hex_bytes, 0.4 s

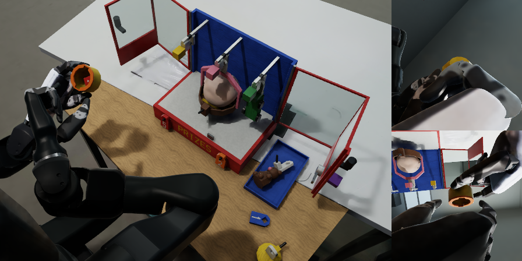R -256 541 433, 46 28 84, -86 -8 50, 65, tips -23 94 167, -25 178 179, -27 98 112, -47 103 114, -63 103 107. L -243 554 485, 80 -54 -26, -5 -49 87, 55, tips 48 99 159, 49 175 163, 42 111 102, 62 113 95, 78 117 89. Camera 821, 0 84 54, 100 0 0

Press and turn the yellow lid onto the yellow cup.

8D672A8547C48E698C9ED8048707E280C6E2819800800800800800800800800800800800800800800800D9D800800800800800800800800800800800800800800800
